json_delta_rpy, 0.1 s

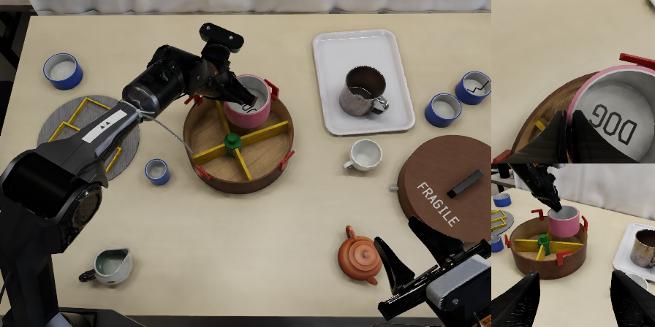R 143 -214 262, 82 48 -30, 51 -86 1, 53. L 466 45 120, 44 -25 -86, -48 -88 1, 6. Camera 8 -16 849, 37 3 -93, 3 -100 -1

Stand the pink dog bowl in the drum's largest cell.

{"left": {"position": {"x": 0.1, "y": 0.0, "z": -2.0}, "grip": 0.00}}
